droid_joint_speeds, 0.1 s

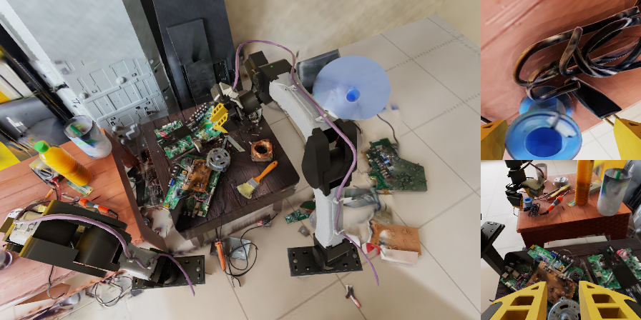R joints 20 119 113 -71 -66 -75, 351 57 239, -23 89 -40, 97 24 -2, 20. L joints 72 91 52 -53 6 82, 92 457 32, 9 -7 -99, -18 -98 6, 77. Camera -97 14 843, 47 -2 -88, -8 -100 -2

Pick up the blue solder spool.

[0.00, 0.00, 0.00, 0.00, 0.00, 0.00, 0.79, 0.02, 0.01, -0.01, -0.02, 0.02, 0.02, 0.17]
